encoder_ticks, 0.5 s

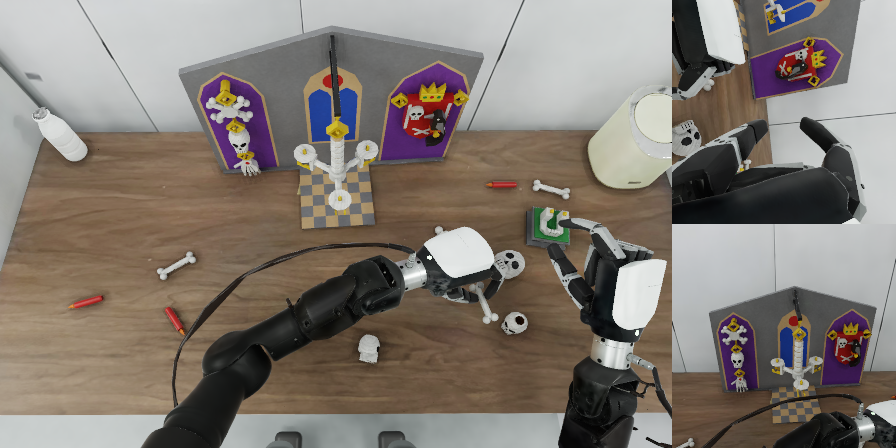R joints 6 -19 -22 -27 -37 -7 0, 396 -322 248, 83 41 -37, 45 -11 89, 31, tips -9 129 179, -6 181 173, -12 129 110, -34 125 105, -51 127 109. L joints -45 -4 -51 14 37 1 -26, 352 -249 87, -41 -41 -81, 25 -91 33, 8, tips 50 142 167, 46 171 161, 41 131 105, 62 128 97, 78 128 96. Camera 149 0 849, 41 0 -91, -1 -100 0
2119,1827,1796,1736,1629,1970,2051,31,-9,129,179,-6,181,173,-12,129,110,-34,125,105,-51,127,109,1541,2001,1473,2209,2464,2061,1751,8,50,142,167,46,171,161,41,131,105,62,128,97,78,128,96

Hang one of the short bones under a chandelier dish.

2119,1827,1796,1736,1629,1970,2051,37,-9,129,179,-6,180,173,-12,129,110,-34,125,105,-51,127,109,1629,1979,1540,2195,2387,2118,1875,0,50,142,167,46,171,161,41,131,105,62,128,97,78,128,96
